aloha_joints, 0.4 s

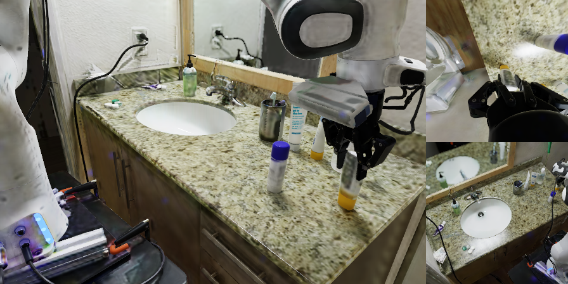R joints -29 20 -18 -113 14 140 -34, 456 -457 94, 17 -8 -98, 36 93 -1, 42. Camera -89 -585 377, 67 60 -43, 68 -74 2
[-0.506, 0.352, -0.309, -1.970, 0.237, 2.448, -0.602, 0.48]

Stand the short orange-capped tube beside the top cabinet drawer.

[-0.528, 0.573, -0.294, -1.517, 0.251, 2.201, -0.548, 0.04]
